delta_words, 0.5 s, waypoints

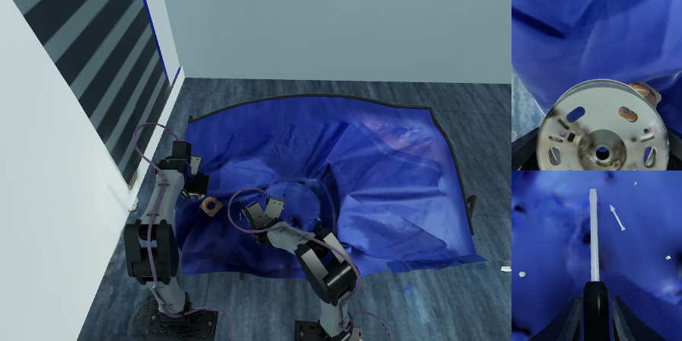R 81 966 441, 21 77 61, 95 0 -33, 20. L -205 849 511, 3 94 35, 99 0 -10, 77. Camera 1011, 2 82 57, 100 -2 0

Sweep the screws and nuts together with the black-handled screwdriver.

R right 7 up 14 near 25 tipaway 1 cw 23 tipright 1 close 20 L close 40
